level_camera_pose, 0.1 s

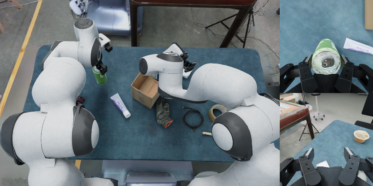R 265 901 599, 74 50 45, 53 -2 -85, 64. L -198 930 552, 0 100 0, 74 0 -68, 56. Camera 1126, 1 91 41, 100 -2 0
R566725400574550545553498415064 L450732388500600500574500432056

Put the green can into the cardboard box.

R578728400583545533537500407064 L457720387501600500576499435016
